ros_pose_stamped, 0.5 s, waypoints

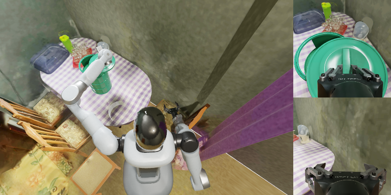R 415 -216 226, 95 16 -27, 16 -99 -3, 102. L 738 357 434, 56 31 -77, 48 -88 0, 23. Camera -190 29 1470, 47 -3 -88, -5 -100 1
right_pose: {position: {x: 0.4153, y: -0.2156, z: 0.2259}, orientation: {x: -0.796, y: -0.055, z: -0.600, w: 0.059}}
right_gripper: {position: 0.1018}
left_pose: {position: {x: 0.7377, y: 0.3570, z: 0.4343}, orientation: {x: -0.911, y: -0.233, z: -0.330, w: 0.083}}
left_gripper: {position: 0.0228}

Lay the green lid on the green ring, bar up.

left_pose: {position: {x: 0.7562, y: 0.4211, z: 0.4243}, orientation: {x: -0.886, y: -0.315, z: -0.320, w: 0.114}}
left_gripper: {position: 0.0000}
